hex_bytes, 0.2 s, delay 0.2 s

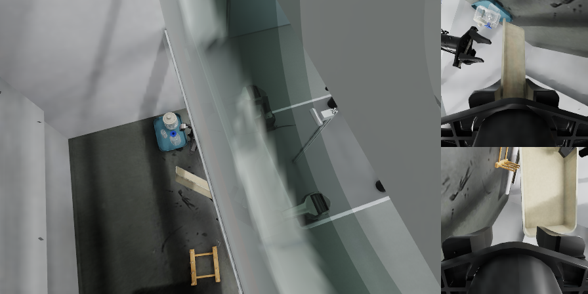R -142 1106 444, -27 17 -95, 28 -93 -24, 66. L -27 1077 231, -79 23 57, -47 38 -80, 31. Camera 1325, 0 92 39, 100 0 0

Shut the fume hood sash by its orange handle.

78D8D16298AA5E891734B7899216DB61882D941B7C
